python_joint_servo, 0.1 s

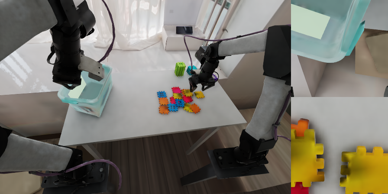R joints 7 116 78 -54 0 3, 358 -264 45, -2 0 -100, 8 -100 0, 67. L joints -16 80 84 -88 -22 71, 246 304 257, 19 33 -92, -98 -3 -21, 61. Camera -92 103 560, 62 -10 -78, -10 -99 5
right.servo_j([0.127, 2.018, 1.368, -0.939, -0.001, 0.048])
right.gripper.move(0.067)
left.servo_j([-0.277, 1.400, 1.464, -1.541, -0.378, 1.243])
left.gripper.move(0.061)

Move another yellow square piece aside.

right.servo_j([0.195, 2.028, 1.423, -0.977, -0.002, 0.154])
right.gripper.move(0.068)
left.gripper.move(0.062)
